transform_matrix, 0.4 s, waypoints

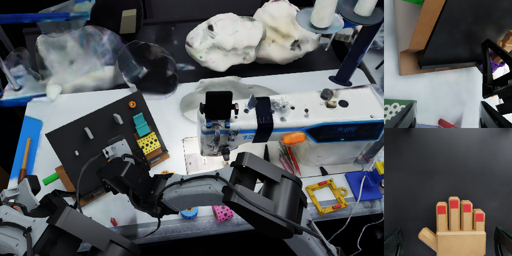R 345 256 84, 80 40 -44, 45 -90 0, 79. L 227 363 109, 65 -35 -68, 28 -72 63, 52. Camera -95 109 820, 58 -7 -81, -13 -99 0
right matrix: 0.400 0.445 0.801 0.345 0.195 -0.895 0.400 0.256 0.896 -0.004 -0.445 0.084; gripper: 0.079
left matrix: 0.707 0.278 0.650 0.227 0.601 -0.721 -0.345 0.363 0.372 0.635 -0.677 0.109; gripper: 0.052

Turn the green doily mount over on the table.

right matrix: 0.399 0.437 0.806 0.346 0.189 -0.899 0.394 0.256 0.897 -0.005 -0.441 0.085; gripper: 0.080
